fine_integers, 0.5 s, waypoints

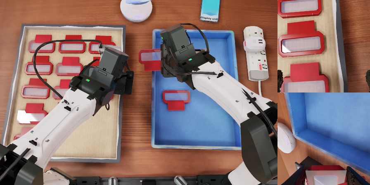R 402 -64 106, 53 17 -83, -84 -1 -54, 45. L 331 113 118, 51 -1 -86, -13 -99 -6, 91. Camera 35 22 888, 30 0 -95, -1 -100 -1
40190,-6423,10632,-18935,17806,-3842,4525,33142,11280,11807,-29983,2285,-8203,9093

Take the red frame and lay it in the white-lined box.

38103,-4966,13912,-17897,16688,-5674,3150,33290,10856,13355,-31455,-4472,-10677,9120
